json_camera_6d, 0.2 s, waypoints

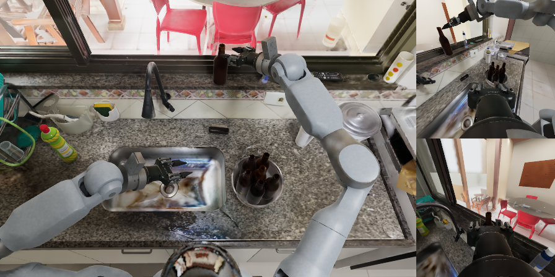R 77 -336 1021, -58 -42 70, 78 -52 34, 55. L -72 102 908, 70 -5 71, 51 73 -46, 40. Camera 1151, 1 -52 -85
{"right": {"position": [0.077, -0.336, 1.021], "rotation": [-0.224, -0.741, -0.633, 0.782, -0.524, 0.338], "gripper": 0.055}, "left": {"position": [-0.072, 0.102, 0.908], "rotation": [0.493, -0.687, -0.534, 0.511, 0.725, -0.461], "gripper": 0.040}}

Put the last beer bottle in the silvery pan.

{"right": {"position": [0.077, -0.339, 1.022], "rotation": [-0.222, -0.742, -0.632, 0.783, -0.522, 0.338], "gripper": 0.055}, "left": {"position": [-0.072, 0.102, 0.909], "rotation": [0.493, -0.687, -0.535, 0.510, 0.726, -0.461], "gripper": 0.041}}
